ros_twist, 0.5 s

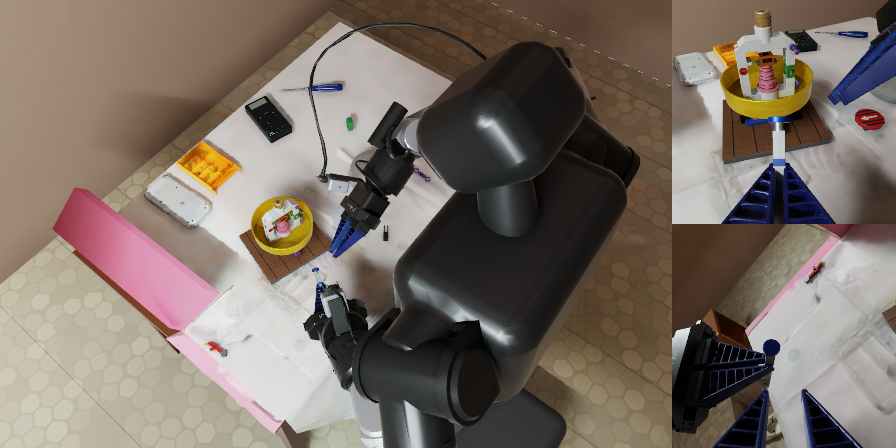R 284 18 163, 7 89 -46, 70 -37 -61, 25. L 263 88 132, 84 -48 -26, -50 -87 0, 8. Camera -42 415 1153, 32 -39 -86, -78 -62 -1

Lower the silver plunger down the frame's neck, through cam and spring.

right_twist: {linear: {x: -0.010, y: 0.029, z: -0.007}, angular: {x: 0.17, y: 0.10, z: -0.08}}
right_gripper: {position: 0.024}
left_twist: {linear: {x: 0.000, y: 0.000, z: 0.000}, angular: {x: 0.00, y: 0.00, z: 0.00}}
left_gripper: {position: 0.000}
